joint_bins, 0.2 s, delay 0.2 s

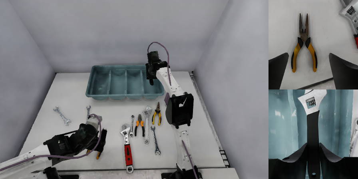R joints 12 139 135 -46 7 9, 585 -195 124, 65 1 -76, 1 -100 0, 23. L joints -55 62 38 -32 -19 -31, 180 123 84, 58 -23 -78, -31 -95 5, 86. Camera -52 -66 799, 62 -2 -79, -2 -100 0

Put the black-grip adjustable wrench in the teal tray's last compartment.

128 128 128 128 129 128 0 128 129 128 128 128 128 241
